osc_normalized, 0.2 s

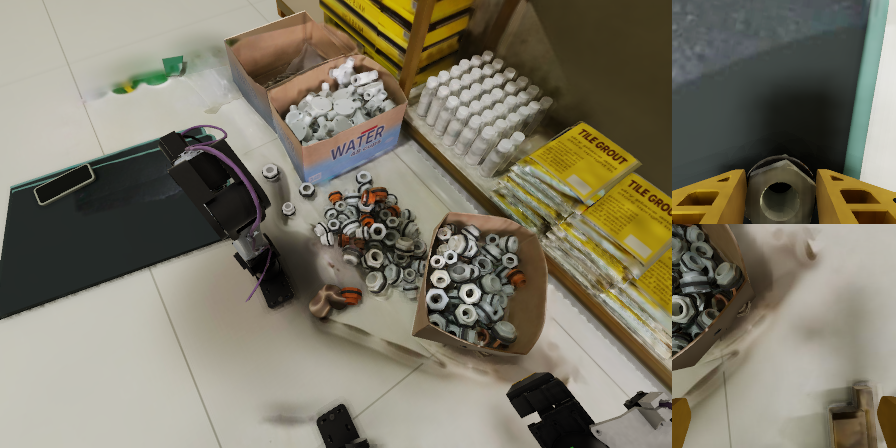R 271 -273 316, 47 0 -88, 1 -100 1, 93. L -53 528 58, 1 49 -87, 100 7 5, 30. Camera 33 -87 784, 22 41 -89, 89 -46 1

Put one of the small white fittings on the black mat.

[0.000, 0.000, 0.000, 0.000, 0.000, 0.000, -1.00, 0.001, 0.001, -0.030, 0.077, 0.006, -0.008, 0.46]
